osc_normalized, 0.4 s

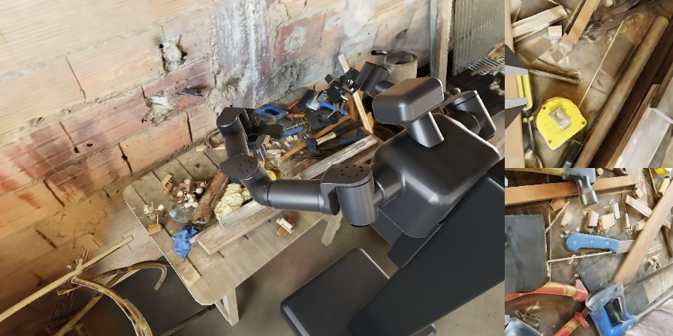R 540 -223 66, 18 62 -76, 97 -24 3, 107. L 479 154 83, -24 -19 -95, -52 85 -4, 23. Camera -222 693 1175, 49 -35 -80, -57 -82 0

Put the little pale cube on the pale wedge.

[0.000, 0.000, 0.000, 0.000, 0.000, 0.000, -1.00, 0.110, -0.299, -0.055, -0.031, 0.103, 0.127, 0.58]
